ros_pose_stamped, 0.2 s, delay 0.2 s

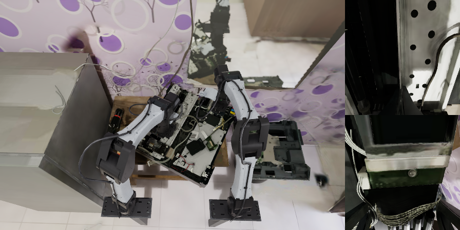R 429 -185 139, 13 -8 -99, 88 -45 15, 74. L 285 86 121, 3 3 -100, -45 -89 -4, 2. Camera -136 25 965, 53 2 -84, 3 -100 -1
right_pose: {position: {x: 0.4292, y: -0.1849, z: 0.1389}, orientation: {x: 0.852, y: 0.519, z: 0.033, w: 0.067}}
right_gripper: {position: 0.0739}
left_pose: {position: {x: 0.2850, y: 0.0865, z: 0.1214}, orientation: {x: -0.972, y: 0.232, z: -0.010, w: 0.018}}
left_gripper: {position: 0.0018}

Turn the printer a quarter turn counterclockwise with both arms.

right_pose: {position: {x: 0.4538, y: -0.1695, z: 0.1128}, orientation: {x: 0.792, y: 0.609, z: -0.003, w: 0.052}}
right_gripper: {position: 0.0338}
left_pose: {position: {x: 0.2540, y: 0.0734, z: 0.1010}, orientation: {x: -0.992, y: 0.125, z: 0.032, w: 0.014}}
left_gripper: {position: 0.0000}
